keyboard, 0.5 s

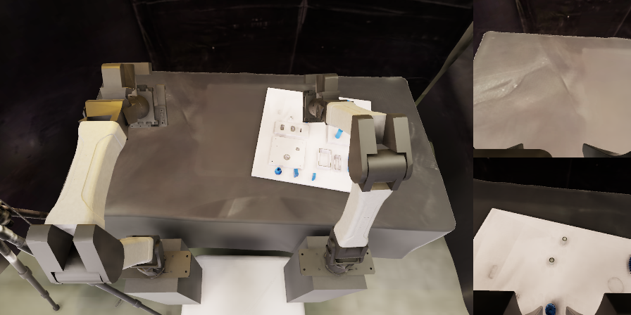R 242 785 618, -2 71 70, 100 -1 4, 28. L -241 609 476, -1 69 72, 100 0 2, 73. Camera 821, -1 86 51, 100 1 0

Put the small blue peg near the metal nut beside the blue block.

R> f10
